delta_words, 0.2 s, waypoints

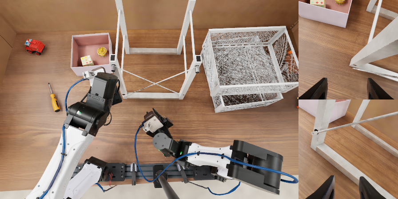R 14 769 215, -37 29 88, 81 -38 46, 28. L -149 645 267, -8 76 64, 95 -14 29, 44. Camera 893, 0 94 34, 100 0 0

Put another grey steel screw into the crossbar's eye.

R left 6 down 11 near 6 tipnear 3 ccw 1 tipleft 1 open 1 L left 23 down 10 away 2 tipnear 1 cw 1 open 1
